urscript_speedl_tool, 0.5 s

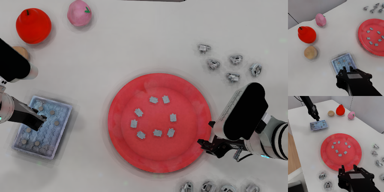R 137 698 187, -39 87 28, 55 -2 83, 40. L -231 706 229, 16 96 21, 80 0 -60, 19. Camera 780, 0 93 36, 100 0 0

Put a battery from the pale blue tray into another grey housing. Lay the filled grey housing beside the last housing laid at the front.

speedl(in_tool([0.045, 0.109, 0.024, -0.20, -0.01, 0.40]), a=5) # right
rq_move(90) # right
speedl(in_tool([-0.001, 0.000, 0.028, 0.05, -0.10, -0.17]), a=5) # left
rq_move(174) # left
